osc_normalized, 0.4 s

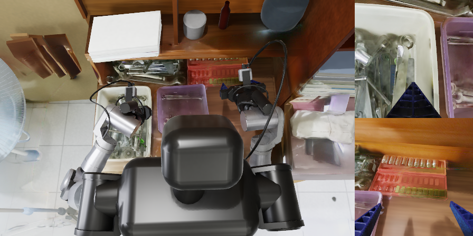R 438 -223 194, 80 11 -60, 13 -99 0, 103. L 375 165 77, 47 -15 -87, -2 -99 16, 0. Camera -40 15 1210, 32 0 -95, -4 -100 -1

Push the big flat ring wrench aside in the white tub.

[0.000, 0.000, 0.000, 0.000, 0.000, 0.000, -1.00, 0.030, -0.006, -0.029, -0.010, 0.001, 0.013, 1.00]
